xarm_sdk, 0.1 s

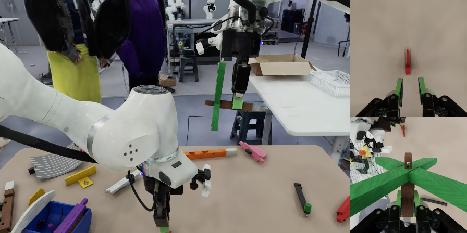R 489 -156 319, -36 11 -93, 92 -10 -37, 21. L 363 19 62, -2 -5 -100, -100 0 2, 29. Camera -90 -28 567, 90 3 -44, 3 -100 -2
right.set_servo_cartesian([489.0, -156.2, 319.4, -158.4, -3.7, 82.3])
right.set_gripper_position(202)
left.set_servo_cartesian([363.4, 19.5, 62.3, 178.7, -3.0, -89.7])
left.set_gripper_position(285)

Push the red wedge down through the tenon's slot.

right.set_servo_cartesian([489.1, -156.4, 319.4, -158.4, -3.7, 82.3])
right.set_gripper_position(0)
left.set_servo_cartesian([366.3, 17.7, 55.2, 179.7, -2.9, -90.7])
left.set_gripper_position(281)
